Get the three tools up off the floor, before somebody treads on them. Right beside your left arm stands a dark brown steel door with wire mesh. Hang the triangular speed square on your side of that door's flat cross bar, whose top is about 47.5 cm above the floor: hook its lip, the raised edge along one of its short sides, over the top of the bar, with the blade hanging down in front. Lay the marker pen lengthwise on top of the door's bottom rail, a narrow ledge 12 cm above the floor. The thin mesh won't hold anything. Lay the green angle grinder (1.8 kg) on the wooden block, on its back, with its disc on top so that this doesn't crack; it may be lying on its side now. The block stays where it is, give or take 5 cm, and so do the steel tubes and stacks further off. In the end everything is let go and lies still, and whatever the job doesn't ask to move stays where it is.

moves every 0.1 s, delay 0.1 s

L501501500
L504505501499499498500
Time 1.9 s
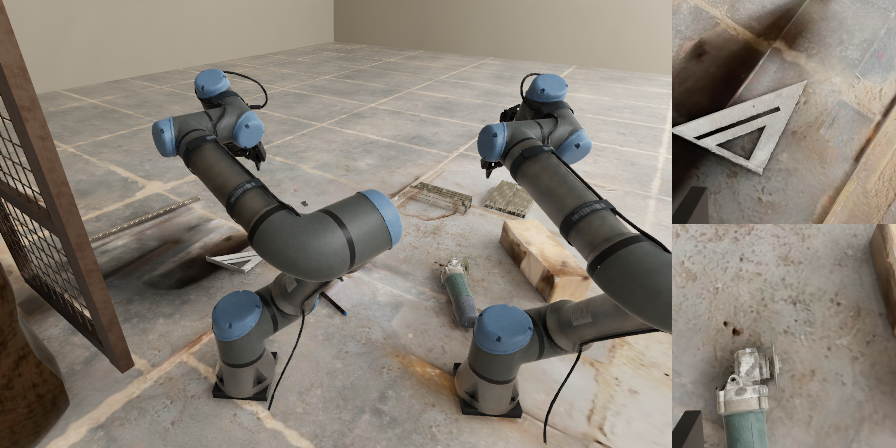C531 R614620509505588548600500491088 L432619525504587549600499493087

L509511503497497496500
L514518505496496494500
L519524506494495493500
L524530505493494493500
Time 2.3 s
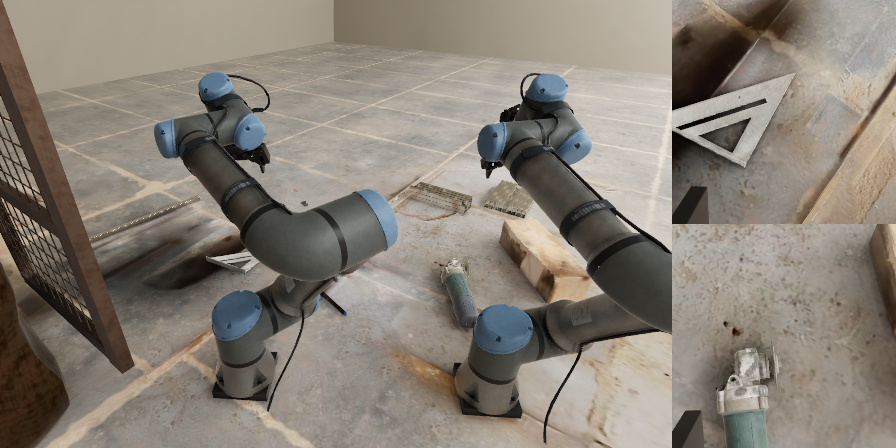C531 R614620509505588548600500491088 L436625526508589546600493497087

L529534505491492492500
L533539504490491492500
L537541502489490492500
L541544499489489493500
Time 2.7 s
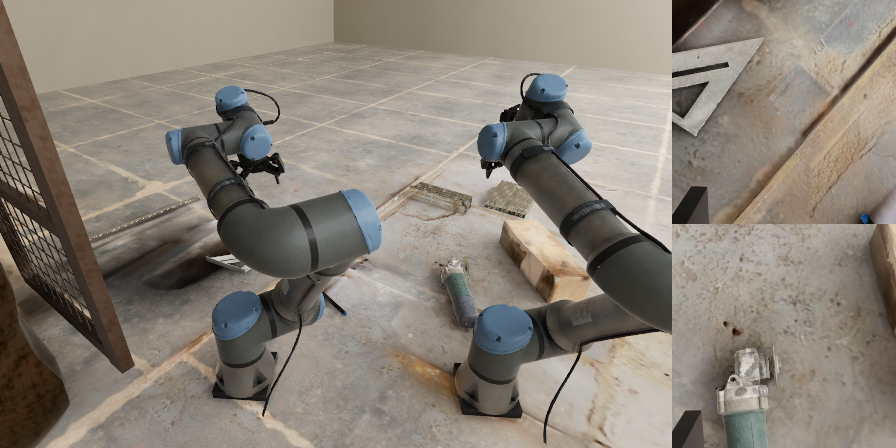C531 R614620509505588548600500491088 L448638527512593536598484509087

L544546496488488493500
L545548492487488495500
L546549488487488496500
L546549484487488498500
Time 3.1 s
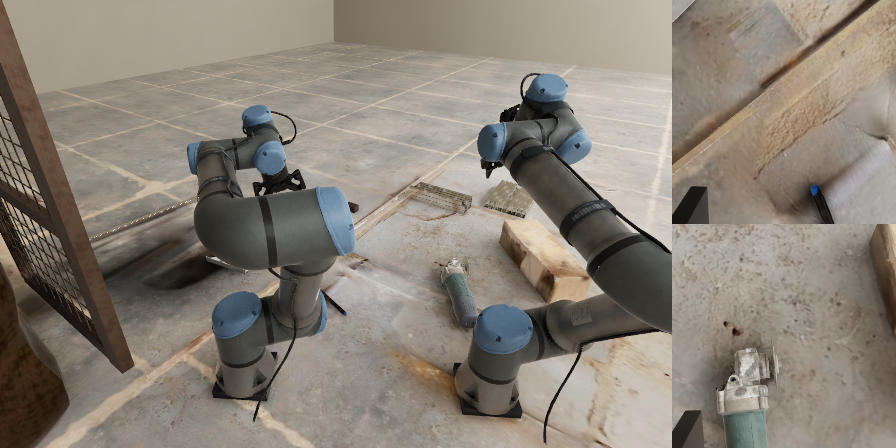C531 R614620509505588548600500491088 L464655524514596523594480527087

L546548480488487500500
L544547477489488502500
L541545474490488503500
L536542473491489503500
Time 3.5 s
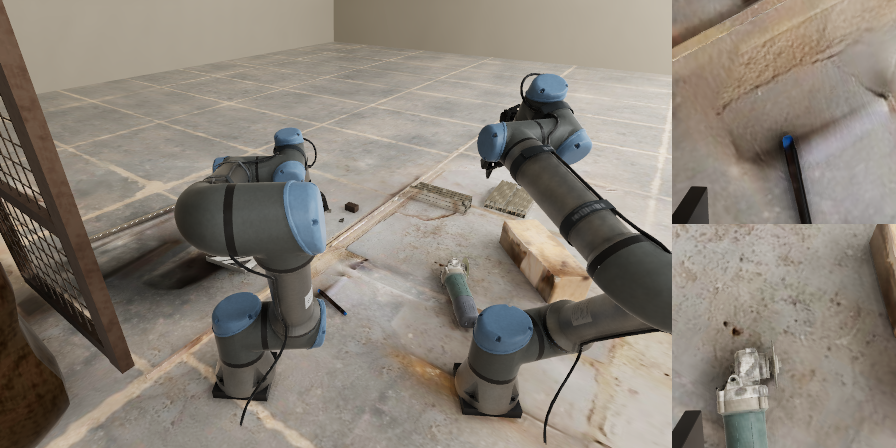C531 R614620509505588548600500491088 L480672516510599511589486543087

L532538472492489504500
L528534472494490504500
L524530474495491504500
L519526477496493504500
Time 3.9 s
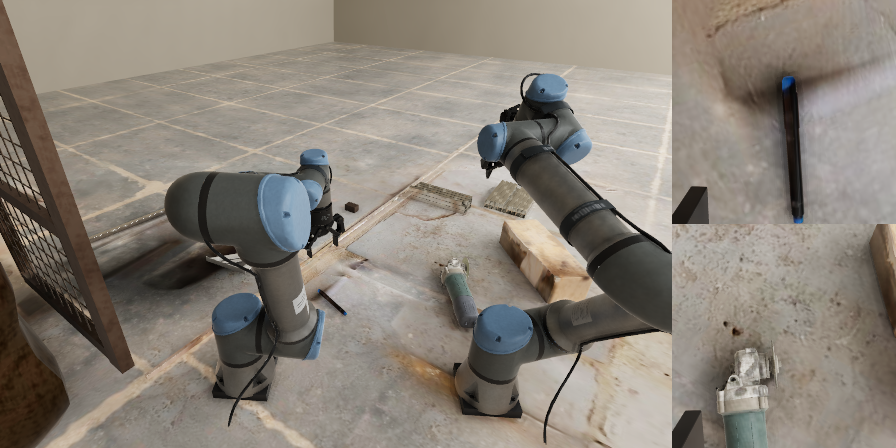C531 R614620509505588548600500491088 L490684506504600503583495555087

L515521481497495504500
L510515485498496503500
L506509491499497502500
L502504496
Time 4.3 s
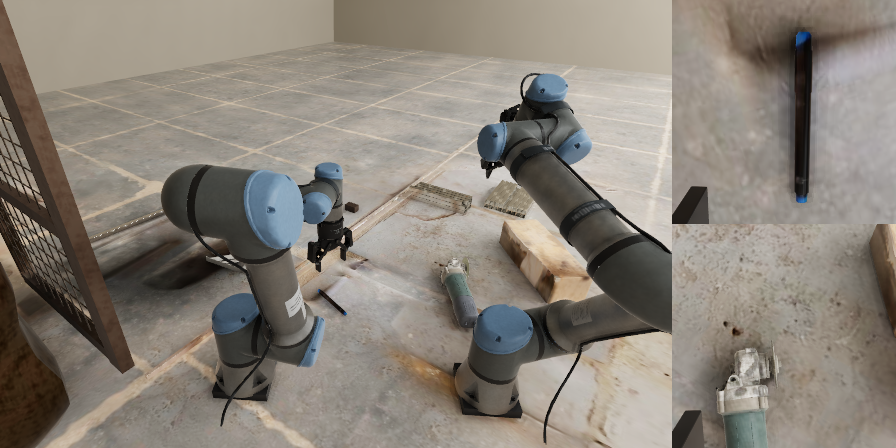C531 R614620509505588548600500491088 L494690500500600500580500560087

hold
hold
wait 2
L500509502
L501529506
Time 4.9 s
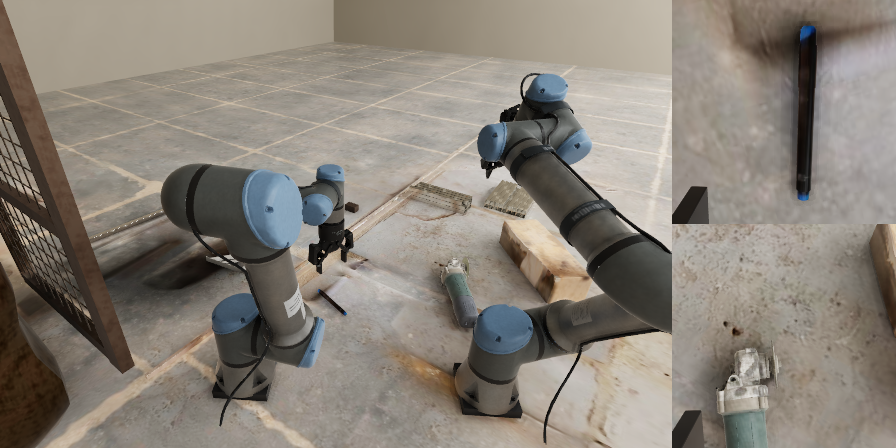C531 R614620509505588548600500491088 L494691500500600500580500560087

L501554508500501500500
L499568505
L497564499499502500500
L497545496
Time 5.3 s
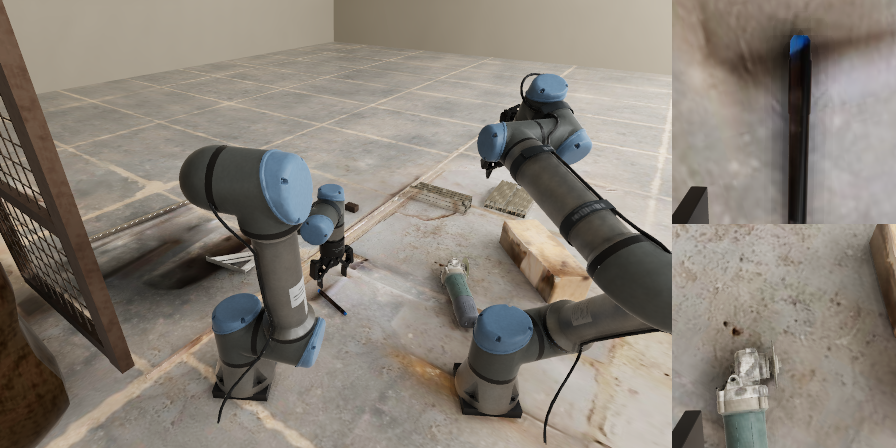C531 R614620509505588548600500491088 L494712501500600500580500560087

L499521497
L500506499
hold
hold
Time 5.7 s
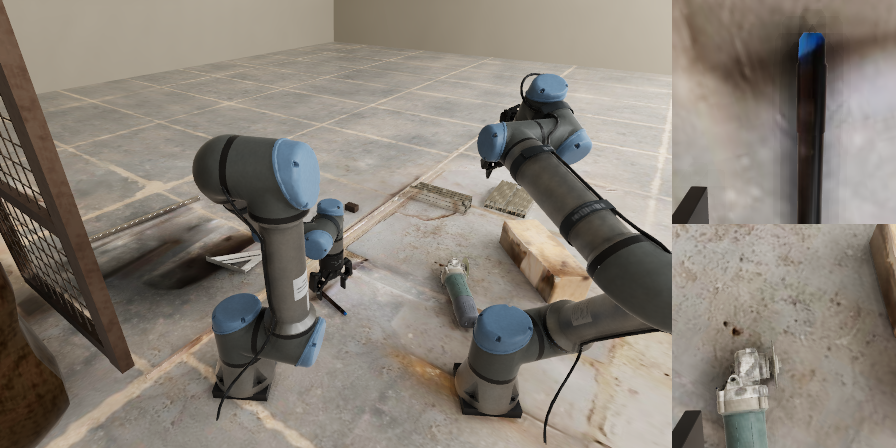C531 R614620509505588548600500491088 L494717501500600500581500559087

hold
L500503500500500500480
L500505501500499500480
L500507500500499500481
L500506500
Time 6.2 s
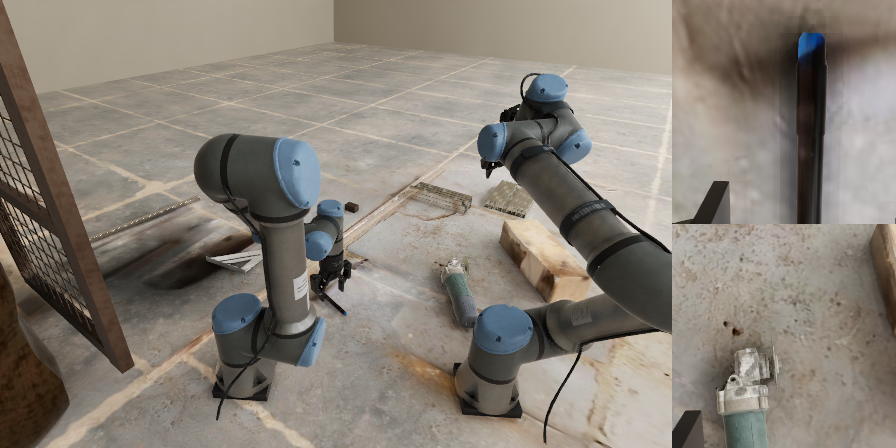C531 R614620509505588548600500491088 L494718501500600500580500560067

L500505500
L500504500
L500504500
L500504500500499500480
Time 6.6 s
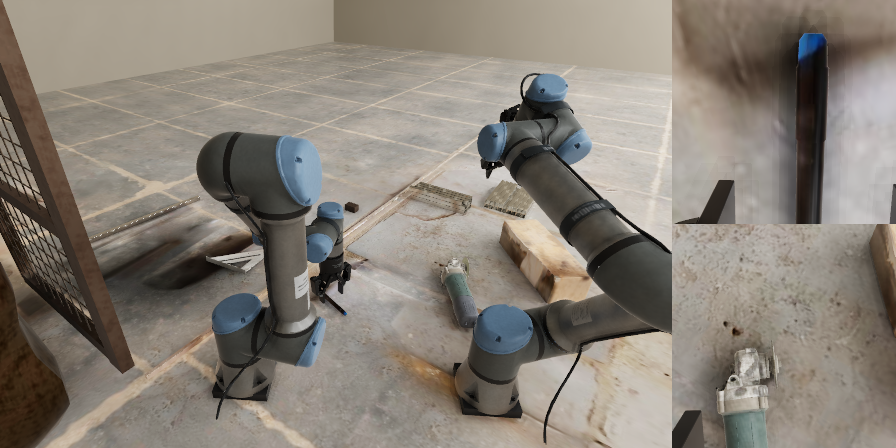C531 R614620509505588548600500491088 L494720501500600500580500560067

L500503500500499500480
L500503500500499500480
L500503500
L500503500
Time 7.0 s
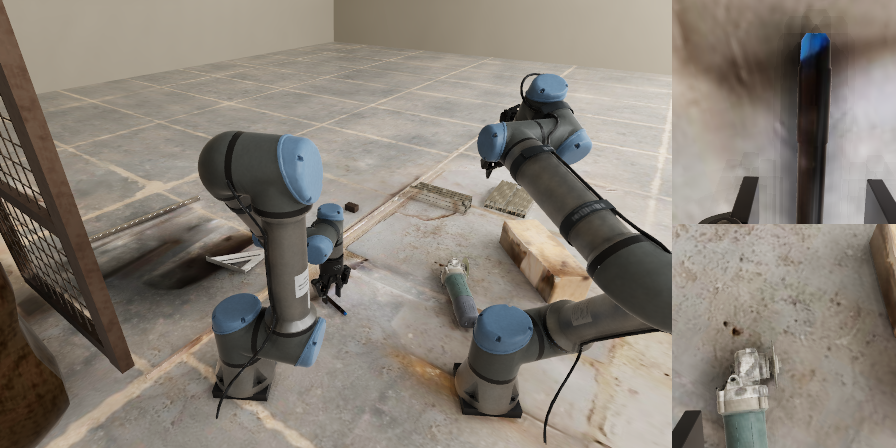C531 R614620509505588548600500491088 L494721501500600500580500560047

L500503500
L500503500
L500503500
L500503500
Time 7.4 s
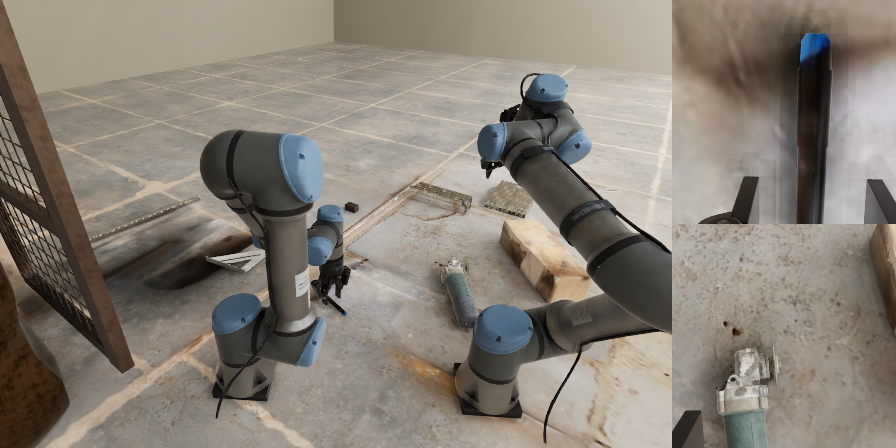C531 R614620509505588548600500491088 L494722501500600500580500560047

L500503500
L500503500
L500503500
L500502500
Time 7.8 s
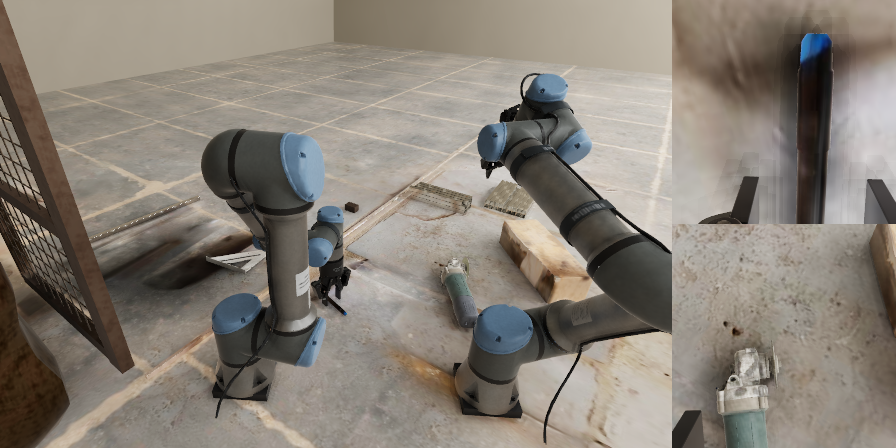C531 R614620509505588548600500491087 L494723501500600500580500560047

hold
hold
hold
hold
L500500500500499500460
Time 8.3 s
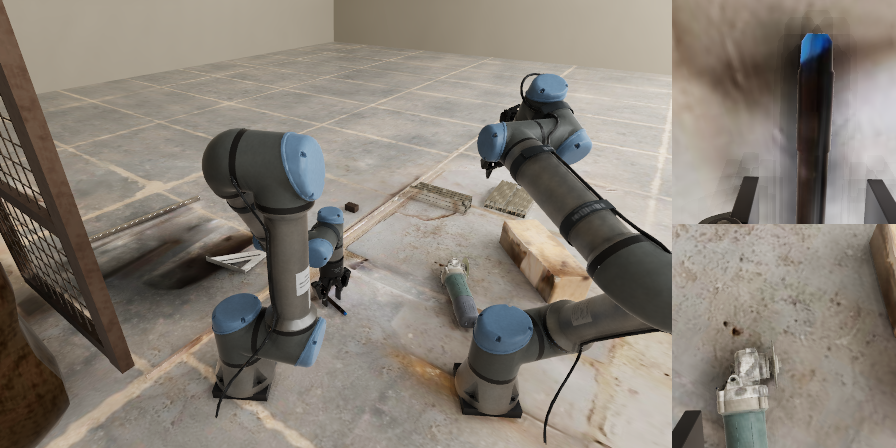C531 R614620509505588548600500491087 L494723501500600500580500560047

L500500500500499500460
L500500500500499500460
L500500500500500500468
L500500500500500500485
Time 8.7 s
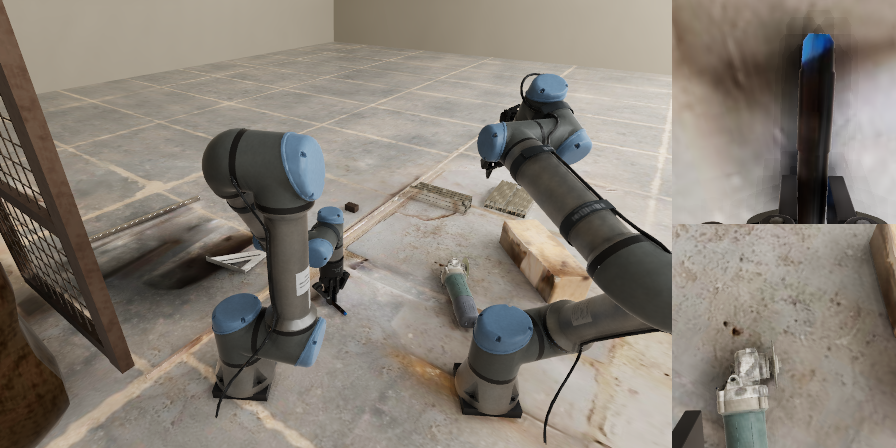C531 R614620509505588548600500491087 L494723501500600500579500561011

L500500500500500500488
L500500500500500500488
L493478499500500500488
L487455499
L483436500
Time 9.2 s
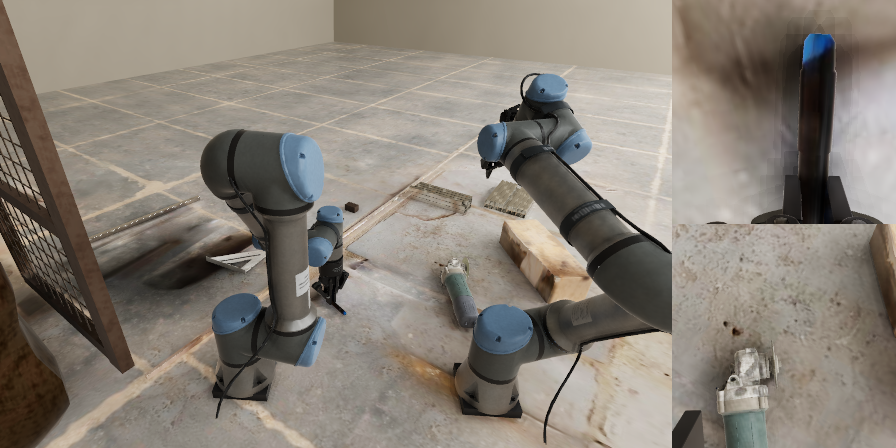C531 R614620509505588548600500491087 L492717500500600499579501561011

L483436500
L489459500
L495481501
hold
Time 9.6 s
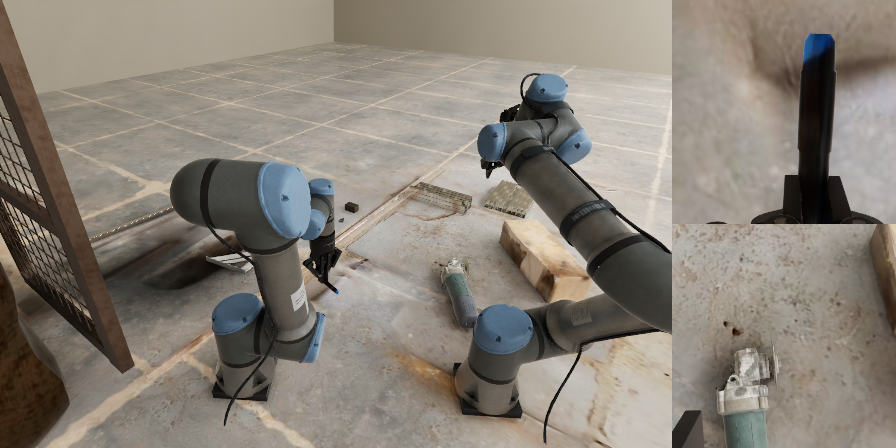C531 R614620509505588548600500491087 L487701500500600500579500561011

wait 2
L497499504
L486498512501500501490
L470497525502499503490
L451495536502498506490
L433493544502497508490
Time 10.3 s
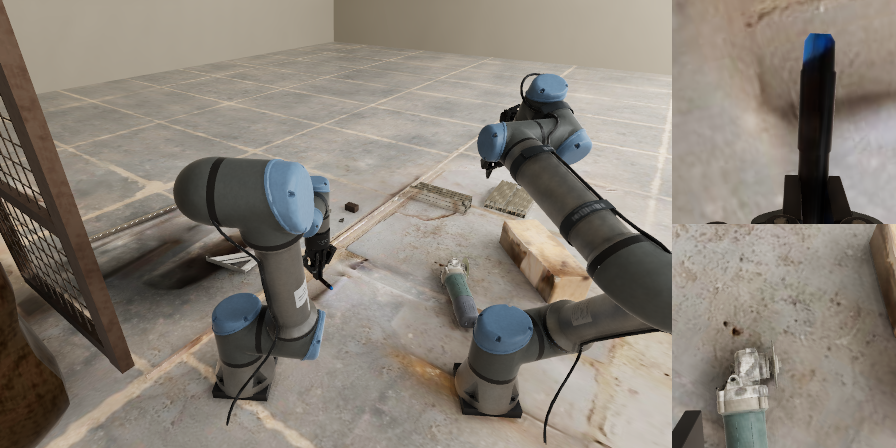C531 R614620509505588548600500491087 L479700508497600501578502562011

L414490546501497510490
L397489544501496511490
L381487536499495512490
L367486524497494513490
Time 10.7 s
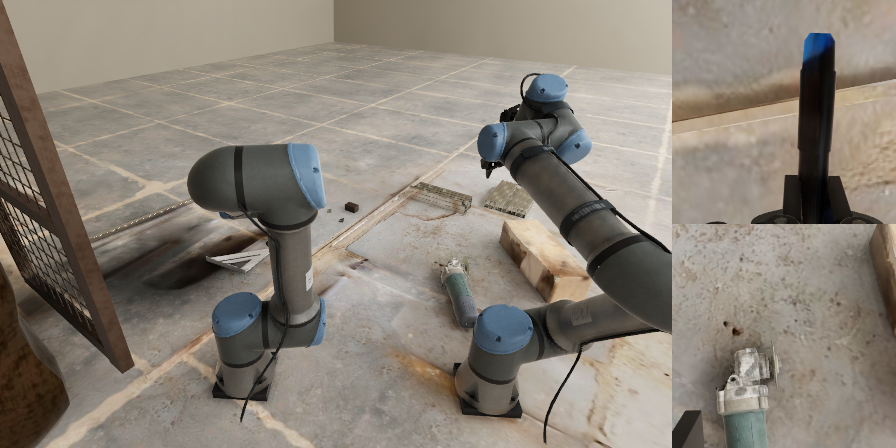C531 R614620509505588548600500491087 L445696524483599502575511566011

L357484508493494513490
L352483490491494512490
L351482472489493511490
L356481453487492510490
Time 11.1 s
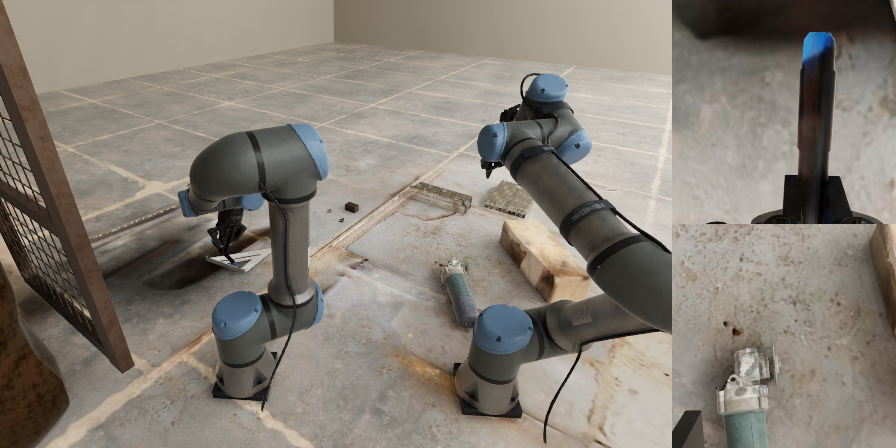C531 R614620509505588548600500491087 L392690524468594491566529569011

L365481437486492508490
L378481425485492506490
L394483418485492504490
L411484416486492502490
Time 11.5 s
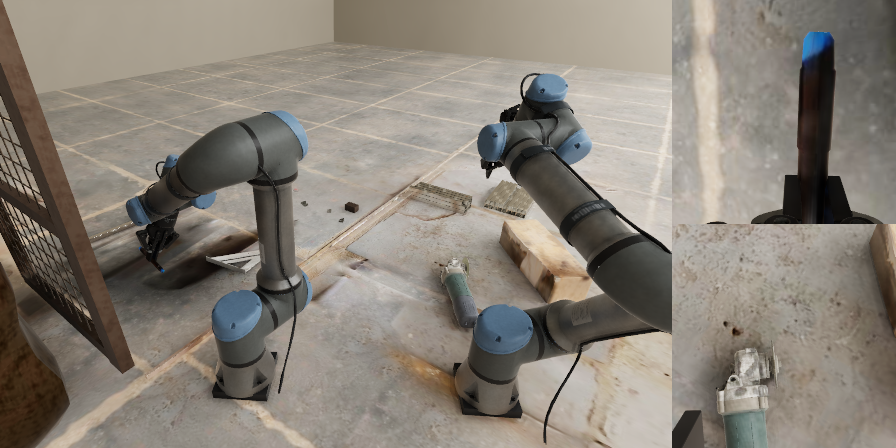C531 R614620509505588548600500491087 L346683500462588471556547569011

L429486420487493500490
L446488430490494499490
L463491446492495499490
L478494465495497499490
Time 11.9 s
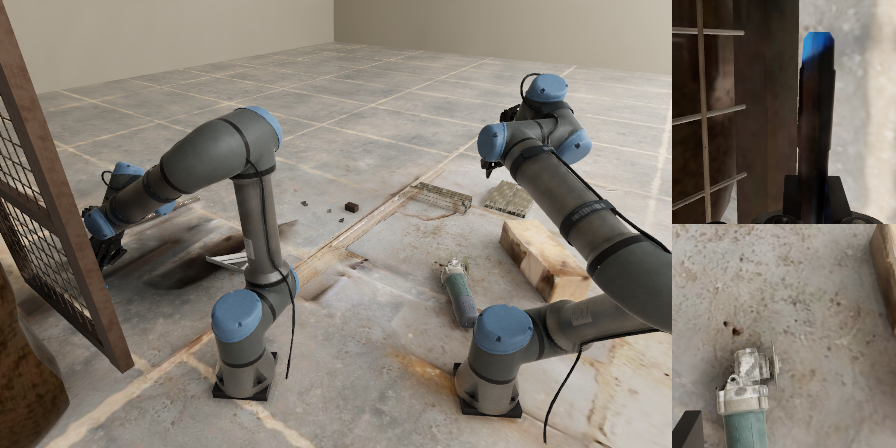C531 R614620509505588548600500491087 L323679473465582456550557566011

L491498484
L498500495
hold
hold
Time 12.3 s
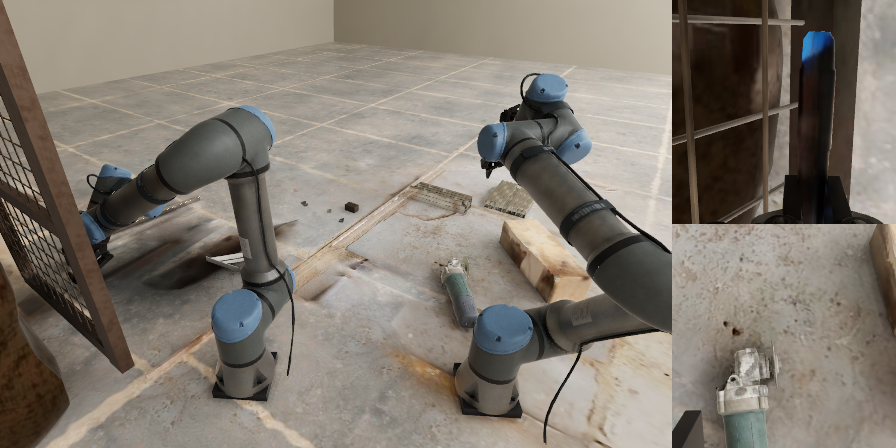C531 R614620509505588548600500491087 L321678471465582454550557565011

hold
L494513493
L483536480
L479545474
L487531481
L496509494
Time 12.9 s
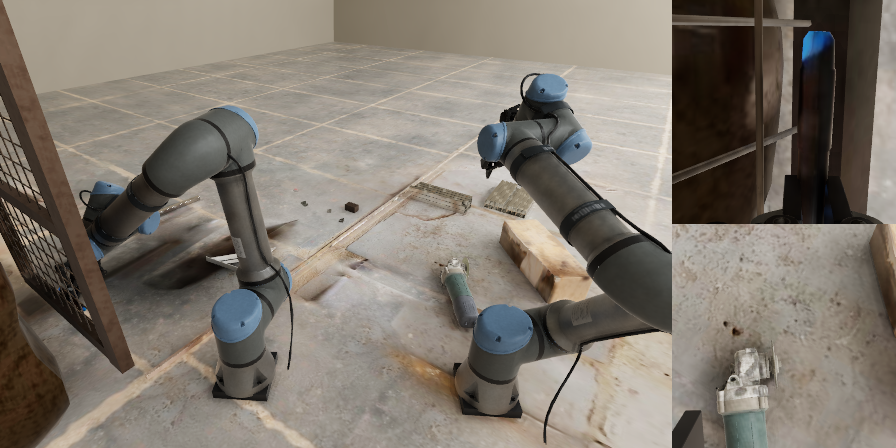C531 R614620509505588548600500491087 L316690464466582454550557565011

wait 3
L500501501
L501501501
L501502501
L501502501
L501502501
L501502501
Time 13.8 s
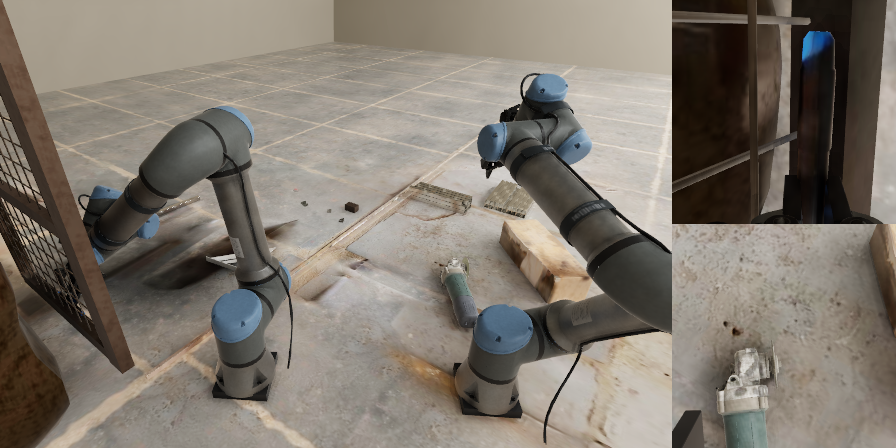C531 R614620509505588548600500491087 L316691464466582454550557565011

L501503501
L500502501
L500502500
hold
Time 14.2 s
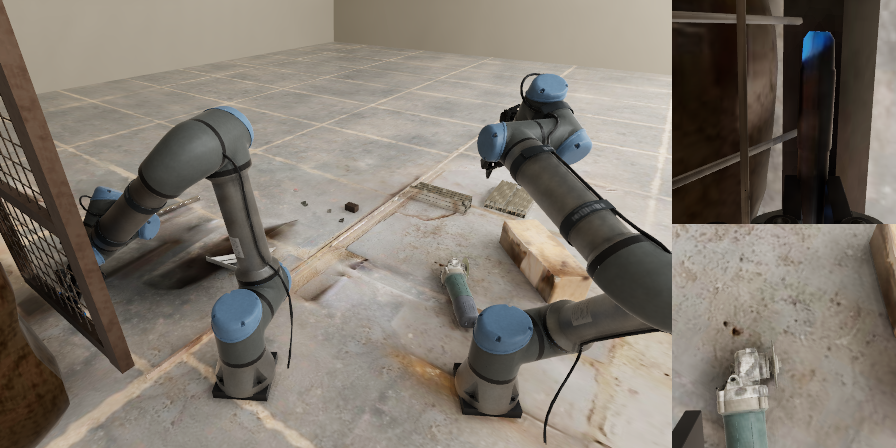C531 R614620509505588548600500491087 L316691465466582454550557565011

L500501500
L500501500
L500502500
hold
L500501499
L500501499
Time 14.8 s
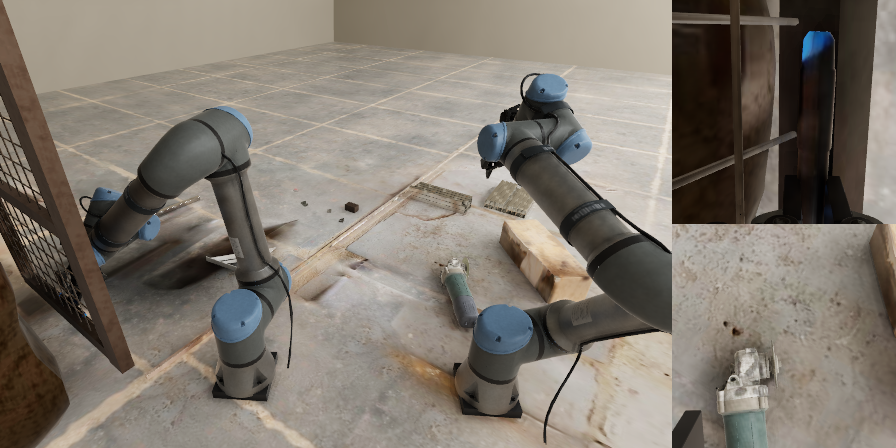C531 R614620509505588548600500491087 L316692465466582454550557565011

hold
L500502499
hold
L500500500
hold
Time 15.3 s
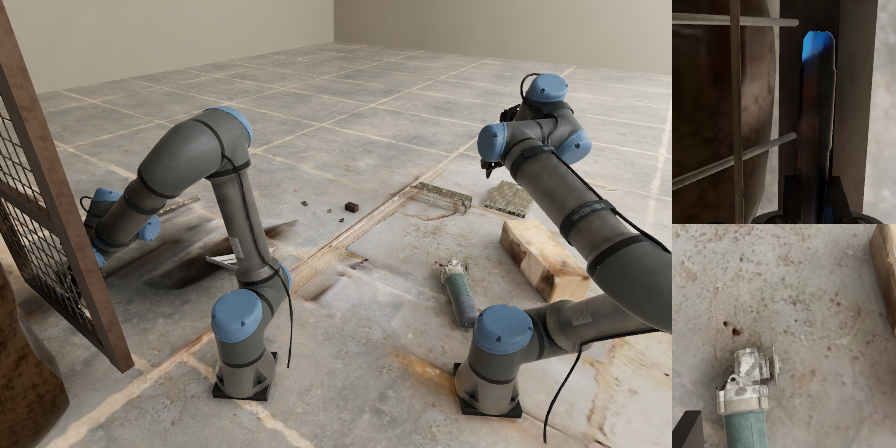C531 R614620509505588548600500491087 L317692465466582454550557565011

hold
hold
hold
L499499500500500501514
L499499500500500501506
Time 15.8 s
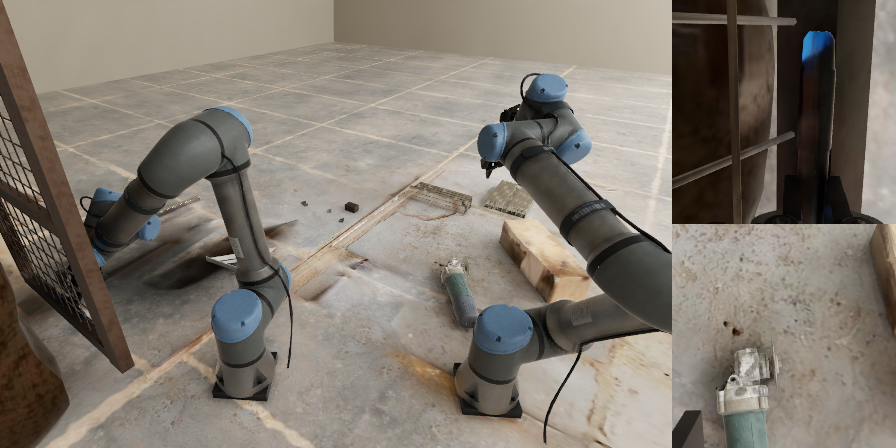C531 R614620509505588548600500491087 L316692465466582454550557565011

L500500500500500500506
hold
hold
hold
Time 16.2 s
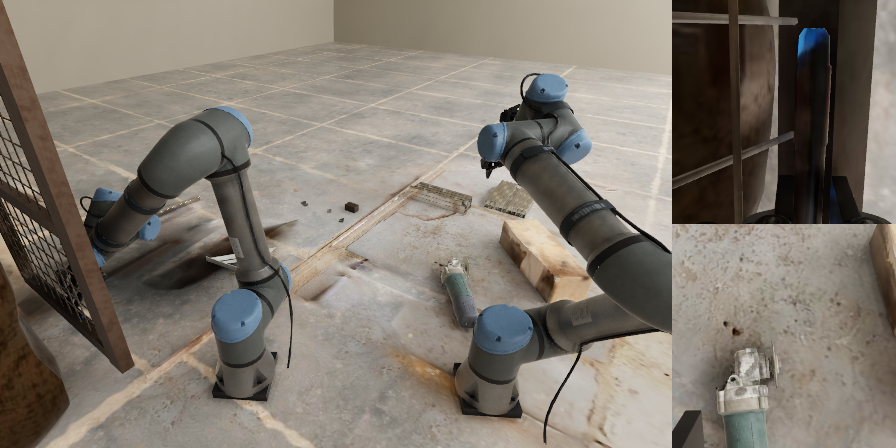C531 R614620509505588548600500491087 L316692465465582454550557565017

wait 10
L503492505
L506484509
L511474516500500501513
L513471518500500501513
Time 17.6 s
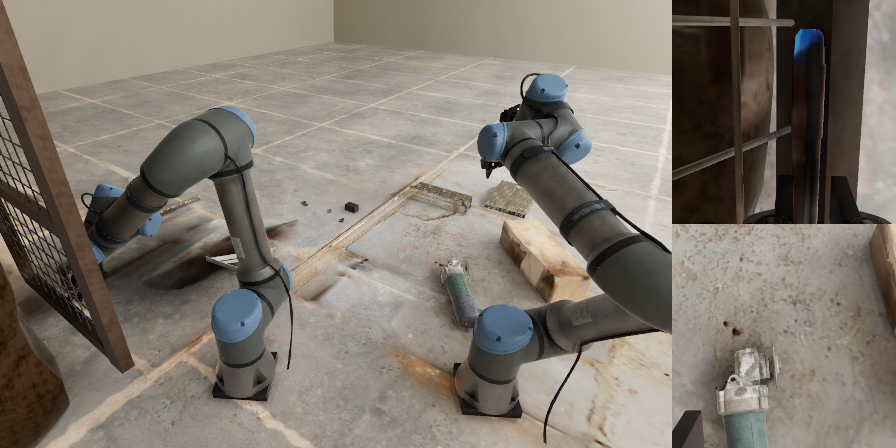C531 R614620509505588548600500491087 L318688467466582454550557565017

L517466523500500501540
L519463526500500500530
L521461529500500501540
L521462529500500501540
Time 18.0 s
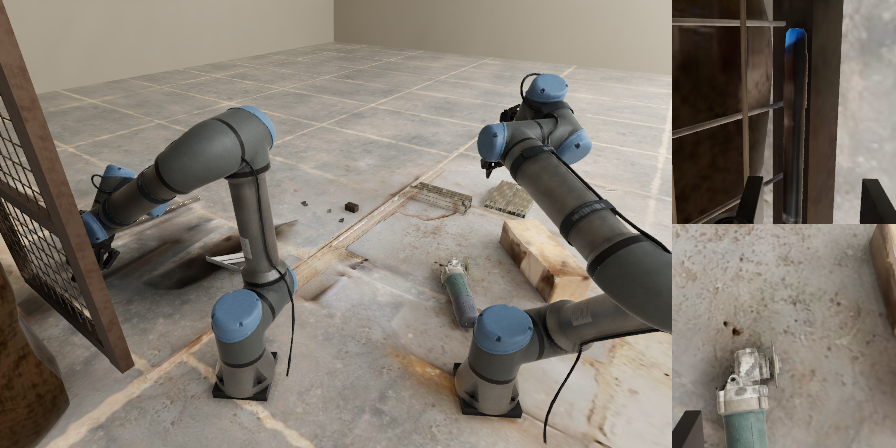C531 R614620509505588548600500491087 L326674477466582454550558565063

L514475518500500501530
L506488508500500500517
L500499500500500500505
hold
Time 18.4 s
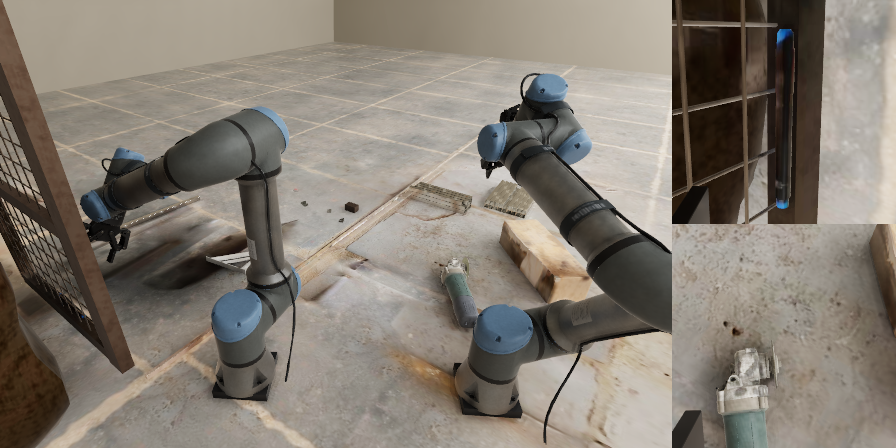C531 R614620509505588548600500491087 L328670481465582454550558565087

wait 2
L503501504501500501500
L510504517504500502500
L523509536507501505500
L536513554511501507500
L551517567514501508500
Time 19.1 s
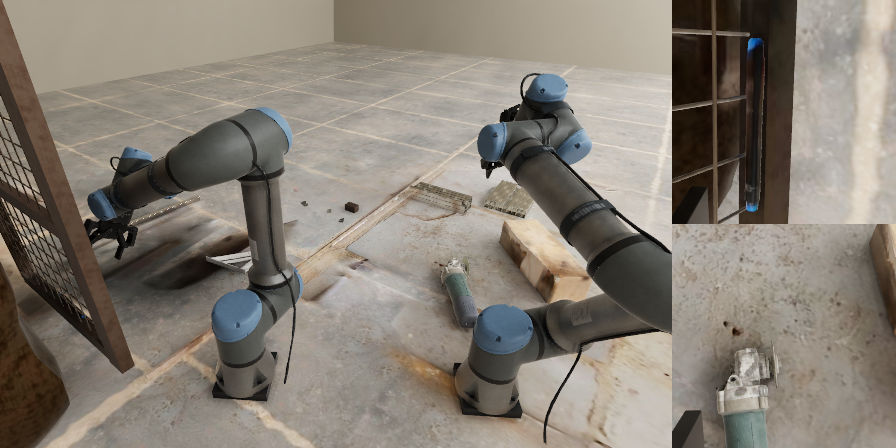C531 R614620509505588548600500491087 L335672491461583460548555569087

L564520574517501507500
L577522576520501506500
L588522573521501505500
L597521567522500503500
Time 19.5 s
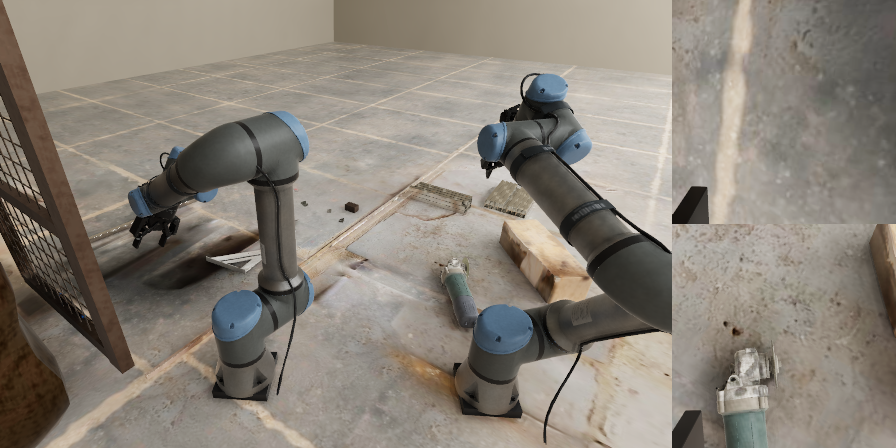C531 R614620509505588548600500491087 L361680517454587481544541580087

L602521558521500500500
L602520547521500498500
L598518536519500496500
L589515525516500496500
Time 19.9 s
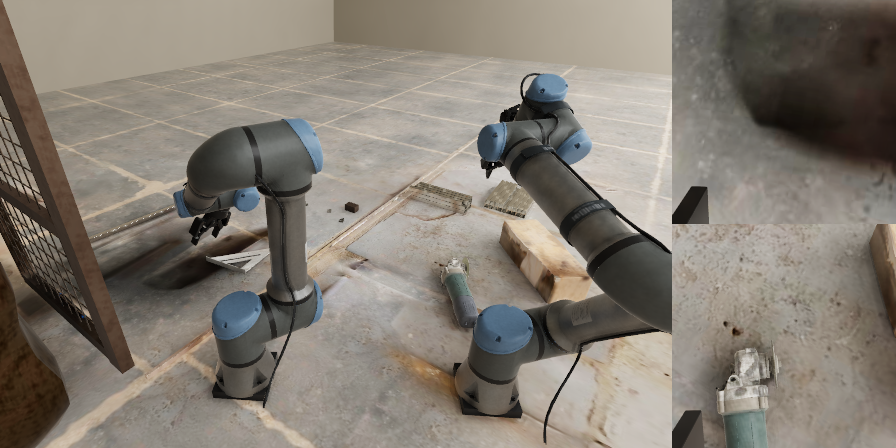C531 R614620509505588548600500491087 L402688536457590506545516588087

L576512515513500495500
L558509508510500496500
L537505504506500497500
L516502501503500499500
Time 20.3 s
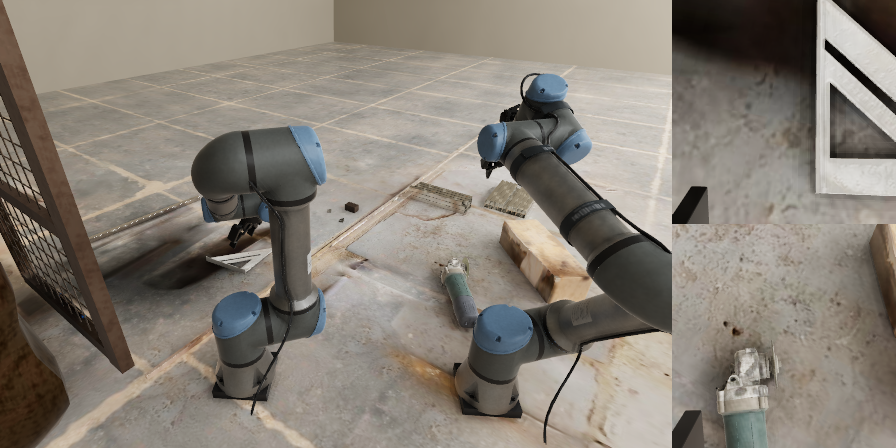C531 R614620509505588548600500491087 L420691539461591516545504589087

L504500500
hold
hold
hold
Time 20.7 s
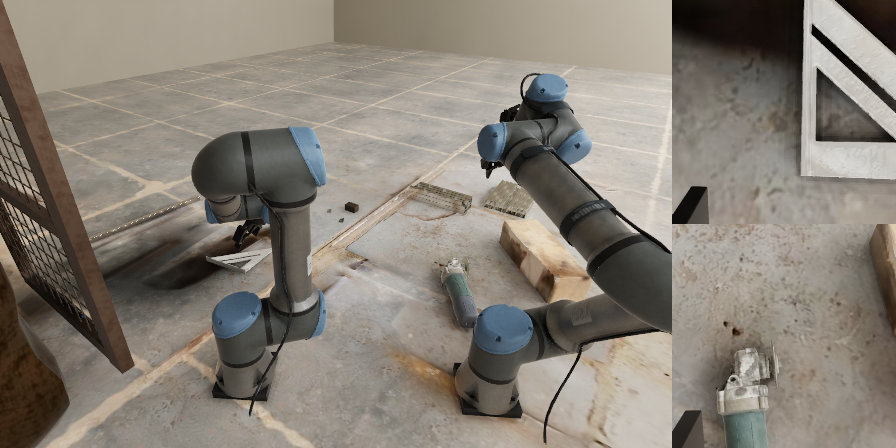C531 R614620509505588548600500491087 L421691539461591517545503589087

L497506503
L487524508
L476546513500500499500
L469560513
L471558509
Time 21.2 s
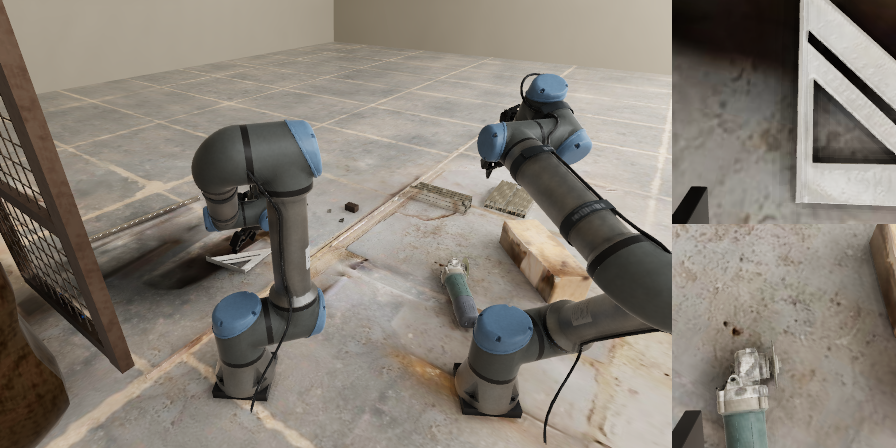C531 R614620509505588548600500491087 L415704543462591517545502589087

L479543503
L490522500
L497506499
hold
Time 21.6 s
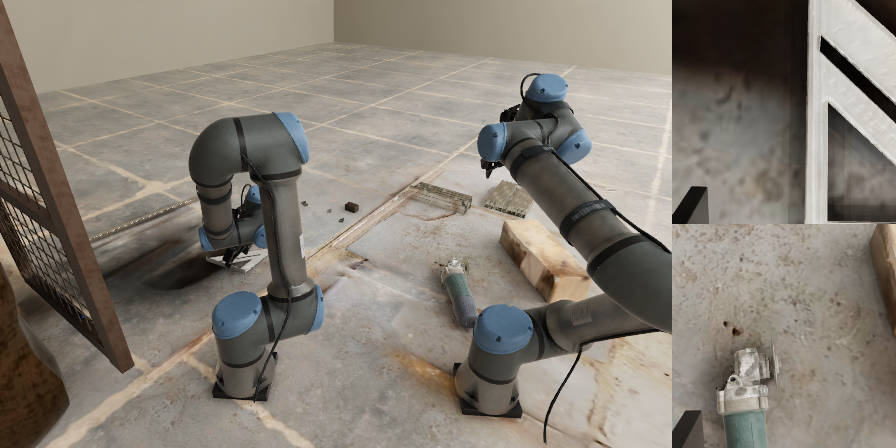C531 R614620509505588548600500491087 L409714544462591517545503589087

hold
hold
L501501499500500500488
L500502499500500500488
L500502500500500500488
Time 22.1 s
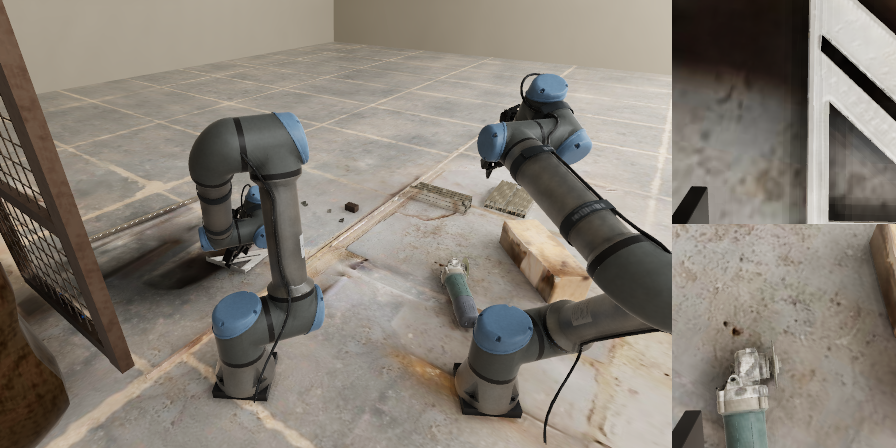C531 R614620509505588548600500491087 L409715544462591517546503589075

L500503500500500500486
L500504500500500500487
L500503500500500500487
L500503500500500500486
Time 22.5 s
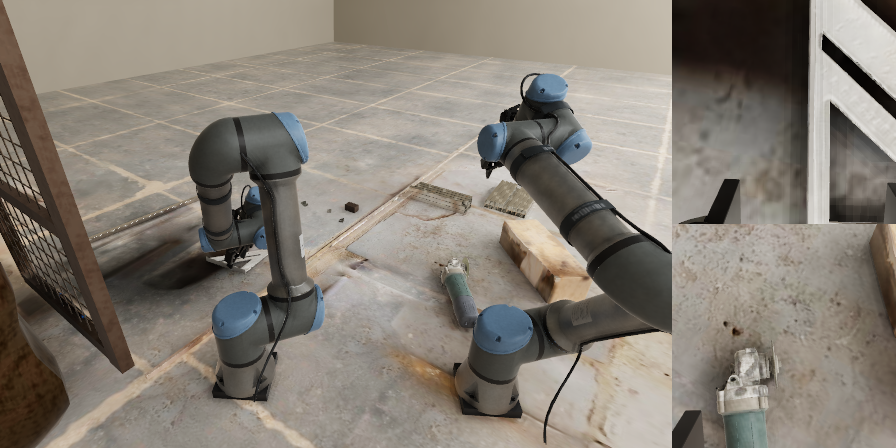C531 R614620509505588548600500491087 L409715544462591517546503589061

L500503500500500500487
L500503500500500500488
L500503499500500499486
L500503499500500500488
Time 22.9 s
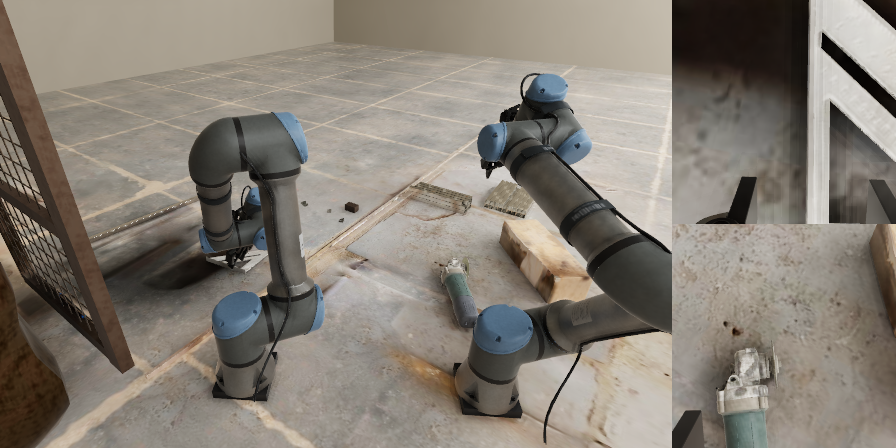C531 R614620509505588548600500491087 L409716544462591517546502589043

L500503499500500500488
L500503500500500500486
L500503500500500500487
L500503500500500500487
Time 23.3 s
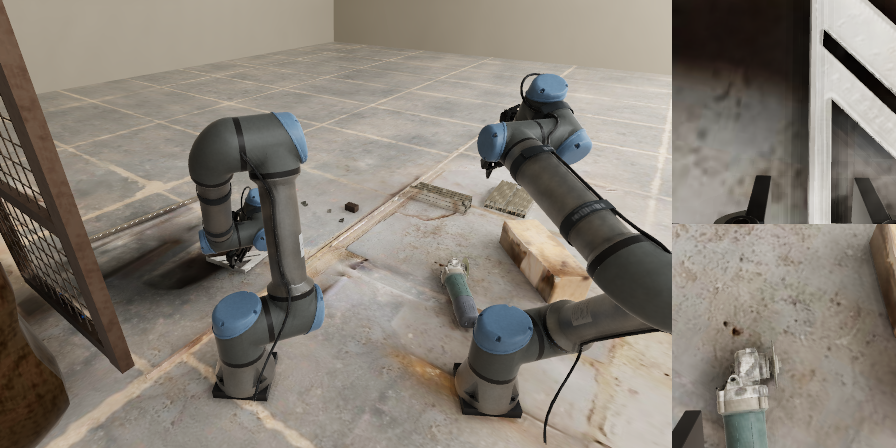C531 R614620509505588548600500491087 L409717544462591517545502589025

L500503500500500500487
L500503499500500500488
L500503500500500500488
L500503499
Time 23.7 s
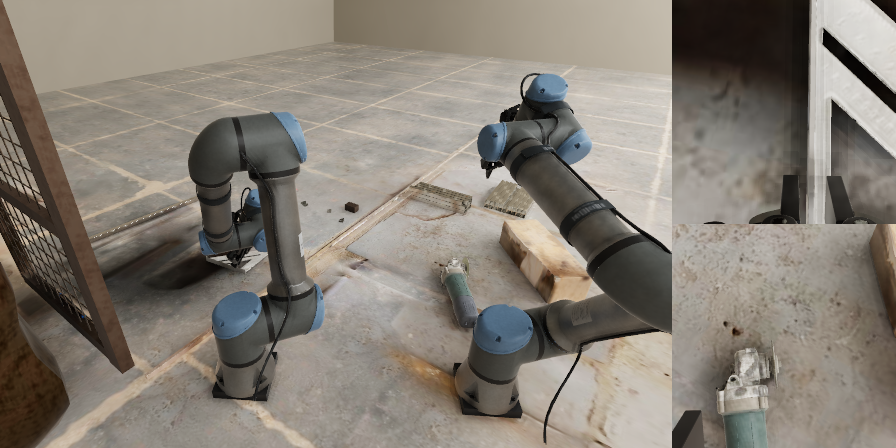C531 R614620509505588548600500491087 L409718544462591517546502589011

L500502500
L500502500
L500502500
L500502500
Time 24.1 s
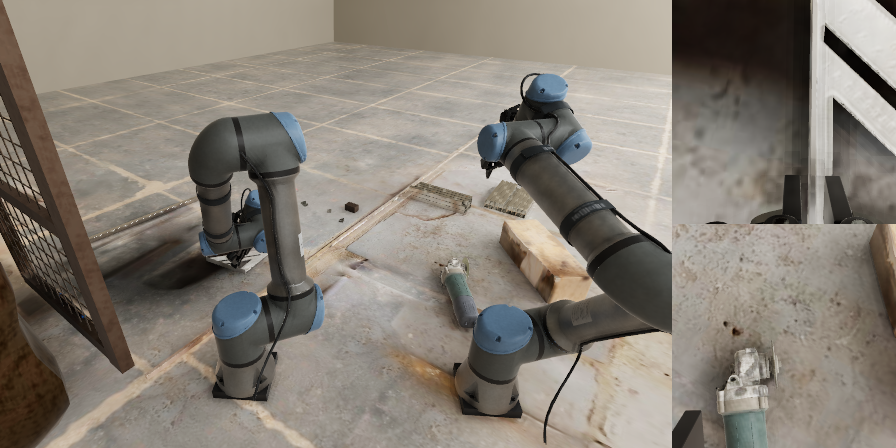C531 R614620509505588548600500491087 L409718544462591517546502589011

L500502500
L500502500
L500503500
L500503500
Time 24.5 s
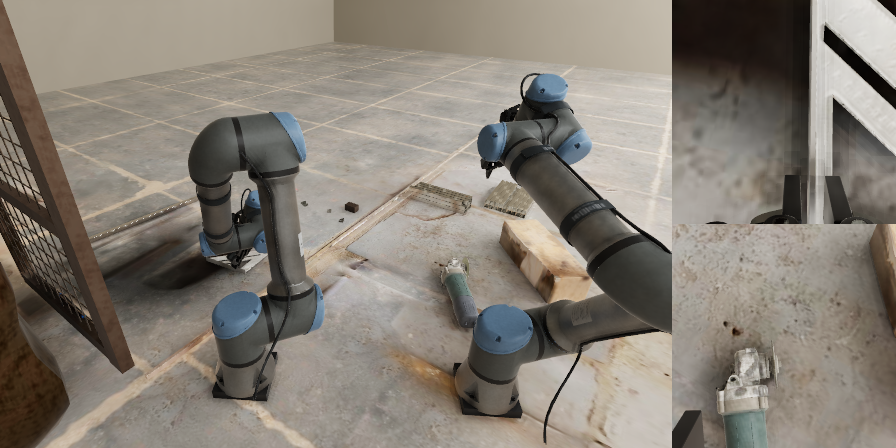C531 R614620509505588548600500491087 L409718544462591517546502589011

L500503499
L500502499
L500502499
L500502500
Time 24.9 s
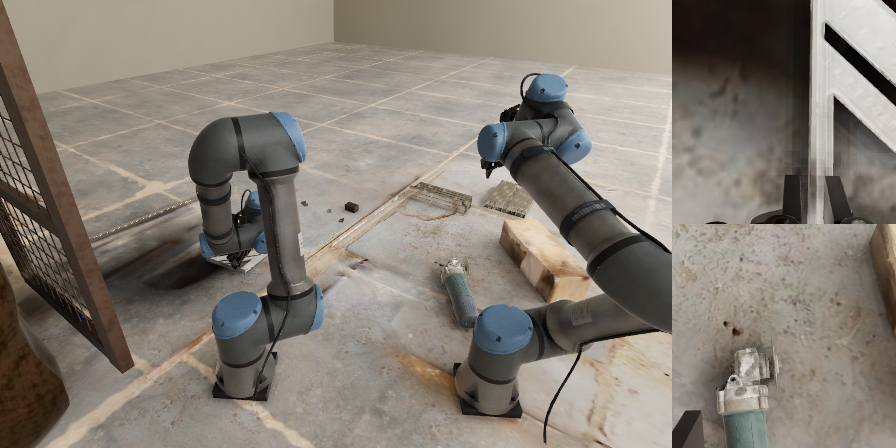C531 R614620509505588548600500491087 L409719544462591517546502589011

L500502500
L500502500
L500502500
L500502500
L500502500
L500503499
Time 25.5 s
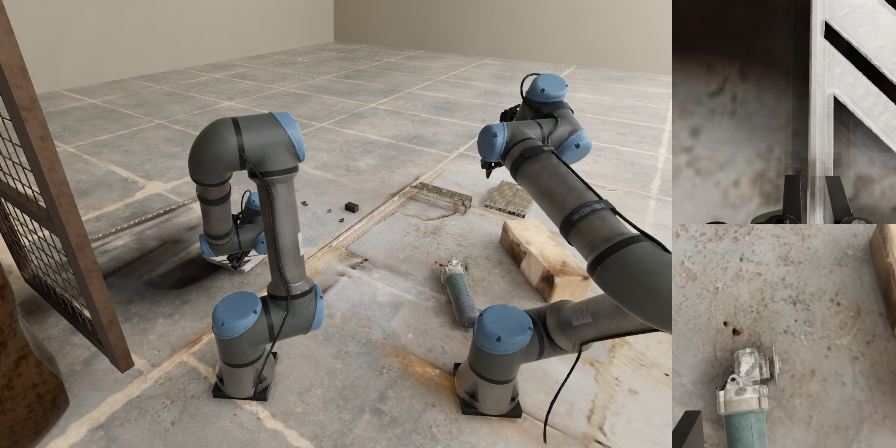C531 R614620509505588548600500491087 L409720544462591517546502589011

L500503499
L500503499
hold
hold
